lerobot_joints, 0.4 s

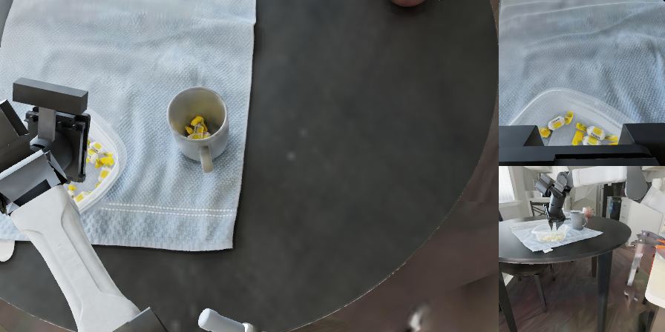R joints 19 156 149 -48 30 37, 605 143 49, 64 -31 -70, -46 -89 -3, 26. Camera 162 -10 1003, 35 -9 -93, -26 -97 0
{"j1.pos": 19.0, "j2.pos": 155.5, "j3.pos": 149.4, "j4.pos": -47.9, "j5.pos": 30.0, "j6.pos": 37.2, "grip.pos": 35}

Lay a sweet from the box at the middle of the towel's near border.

{"j1.pos": 19.4, "j2.pos": 158.4, "j3.pos": 149.1, "j4.pos": -47.7, "j5.pos": 29.0, "j6.pos": 36.4, "grip.pos": 35}
